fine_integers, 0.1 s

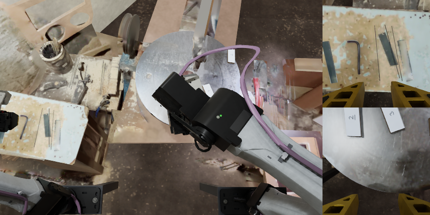R 217 -63 66, 28 5 -96, 19 -98 0, 43. L 260 537 -167, 29 -4 -96, -10 -99 1, 29. Camera 81 7 627, 27 -1 -96, 1 -100 1
21713,-6279,6579,-30681,-2877,-4402,4255,25952,53668,-16732,30791,-1581,4547,2867

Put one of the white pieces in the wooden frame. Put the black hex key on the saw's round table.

22902,-3736,5993,-30689,-2840,-4420,4173,26142,55984,-20399,30875,-2157,4519,2825
